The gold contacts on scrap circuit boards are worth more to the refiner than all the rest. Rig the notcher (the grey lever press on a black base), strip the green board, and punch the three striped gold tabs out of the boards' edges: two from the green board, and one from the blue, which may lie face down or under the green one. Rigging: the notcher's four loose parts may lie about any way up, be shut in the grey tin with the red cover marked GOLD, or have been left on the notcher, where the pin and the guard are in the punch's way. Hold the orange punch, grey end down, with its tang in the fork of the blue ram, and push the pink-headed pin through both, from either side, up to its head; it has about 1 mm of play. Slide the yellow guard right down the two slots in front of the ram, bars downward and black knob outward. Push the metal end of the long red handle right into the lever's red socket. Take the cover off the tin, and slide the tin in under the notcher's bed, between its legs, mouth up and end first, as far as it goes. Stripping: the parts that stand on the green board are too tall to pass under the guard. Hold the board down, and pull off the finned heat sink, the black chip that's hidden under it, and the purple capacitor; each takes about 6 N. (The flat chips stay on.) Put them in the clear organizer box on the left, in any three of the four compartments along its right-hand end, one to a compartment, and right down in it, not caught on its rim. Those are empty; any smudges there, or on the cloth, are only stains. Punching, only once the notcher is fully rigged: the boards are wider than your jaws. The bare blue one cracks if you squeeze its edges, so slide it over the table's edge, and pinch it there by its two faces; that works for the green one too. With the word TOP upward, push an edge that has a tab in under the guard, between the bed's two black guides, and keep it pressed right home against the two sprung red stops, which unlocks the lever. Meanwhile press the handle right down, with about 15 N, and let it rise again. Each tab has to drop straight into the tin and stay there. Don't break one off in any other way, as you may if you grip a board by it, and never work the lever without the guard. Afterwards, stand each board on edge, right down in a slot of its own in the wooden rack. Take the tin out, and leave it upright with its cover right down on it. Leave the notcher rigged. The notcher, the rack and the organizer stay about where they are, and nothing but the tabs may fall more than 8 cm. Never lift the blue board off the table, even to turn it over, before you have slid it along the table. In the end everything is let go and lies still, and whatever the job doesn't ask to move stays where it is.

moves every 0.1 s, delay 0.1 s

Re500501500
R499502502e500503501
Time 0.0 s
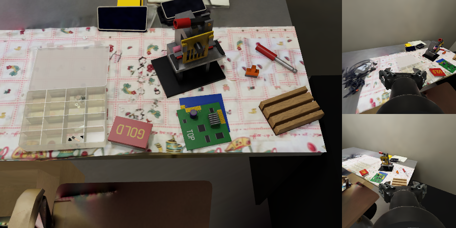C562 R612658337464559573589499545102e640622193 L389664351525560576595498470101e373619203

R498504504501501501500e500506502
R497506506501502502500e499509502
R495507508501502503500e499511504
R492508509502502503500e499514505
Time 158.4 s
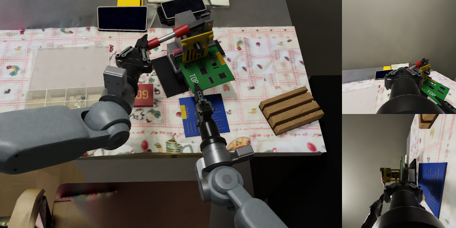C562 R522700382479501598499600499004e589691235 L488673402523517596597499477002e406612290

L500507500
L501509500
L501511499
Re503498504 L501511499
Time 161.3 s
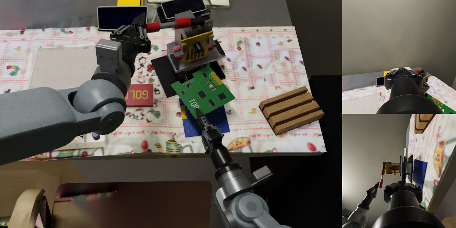C562 R521700361460501591499600498004e607683223 L488653402523518596597499477002e401602286

R481498476500482500497
R482498477501482500497
R482502477502482500497
R482506478501483500497
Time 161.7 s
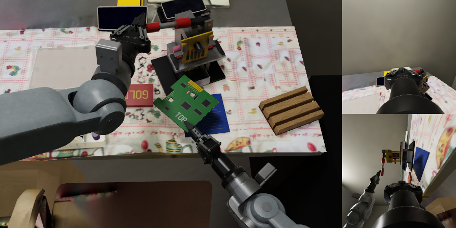C562 R514700352439501580499600498004e614678224 L488653402523518596597499477002e401602286

R483512478500483499497
R483513478501483500497
R484516479501483500497
R484519479500483499497
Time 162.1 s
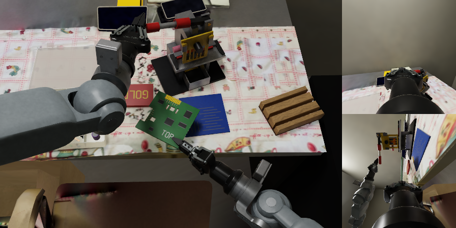C562 R504704340419500558499600499004e618675230 L488653402523518596597499477002e401602286

R486518482501484499497
R488515485501487500497
R493509493500493500497
R493507493500493500497e501496517
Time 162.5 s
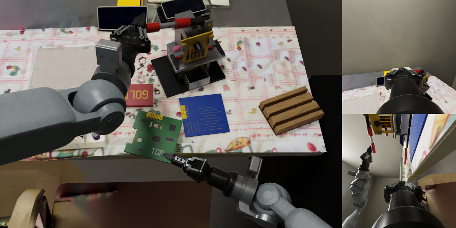C562 R499712333409501541500600499004e617675236 L488653402523518596597499477002e401602286

R492506491501492500497e502494521
R495506495501495500497
R497506497500497500497
R497507497
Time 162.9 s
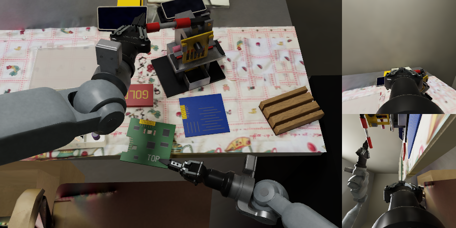C562 R496714330406501533500600499004e617674241 L488653402523518596597499477002e401602286

R497506498500498500497e501496513
R498503499e503493514
R501503501
R501504501
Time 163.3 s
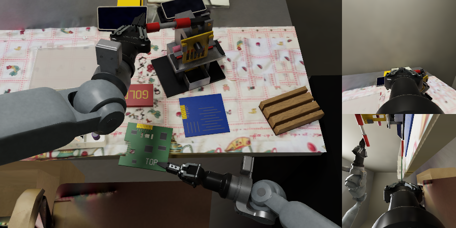C562 R495717329405501531501600498004e617673245 L488653402523518596597499477002e401602286

R500506501
R499504501e499498509
R499501501501500501519e501497509
R500500501501499500519
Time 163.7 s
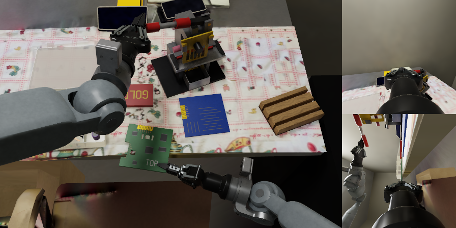C562 R495719329405501531500600498005e617673247 L488653402523518596597499477002e401602286

R501500502501500500515
R501499501500500500505
hold
hold
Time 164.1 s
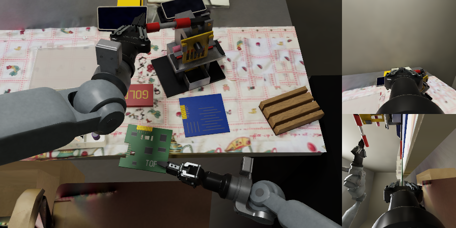C562 R495719329405501531500600499022e617672247 L488653402523518596597499477002e401602286

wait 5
R499500500501503500500
R498500500501506500500
R498501498499507500500
R498499499499507501500
